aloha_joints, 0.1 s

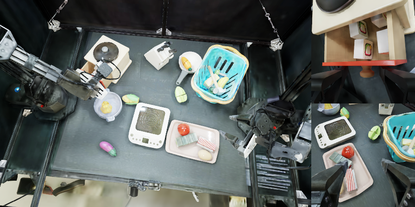R joints 74 -23 50 -55 91 124, -92 -258 192, 49 71 -50, 82 -57 -1, 60. L joints -9 -9 53 36 72 -85, 91 304 68, 61 24 -76, -38 -75 -55, 49. Camera -299 -10 877, 36 2 -93, 9 -100 2
[-0.160, -0.157, 0.923, 0.625, 1.265, -1.486, 0.80, 1.289, -0.403, 0.877, -0.961, 1.588, 2.167, 0.99]

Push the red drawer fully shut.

[-0.029, -0.117, 0.886, 0.696, 1.194, -1.419, 0.80, 1.289, -0.403, 0.877, -0.961, 1.588, 2.167, 1.00]
